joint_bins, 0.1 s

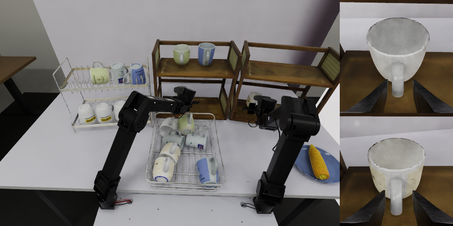R joints -13 104 48 37 0 -1, 486 -411 76, 92 -20 -32, -22 -98 0, 33. L joints -39 128 94 2 -34 -19, 524 1 84, 90 -1 -44, -1 -100 0, 33. Camera -322 50 704, 76 2 -65, 2 -100 0

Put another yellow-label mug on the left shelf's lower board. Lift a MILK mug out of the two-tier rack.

128 118 120 126 128 128 98 125 119 118 127 125 126 110
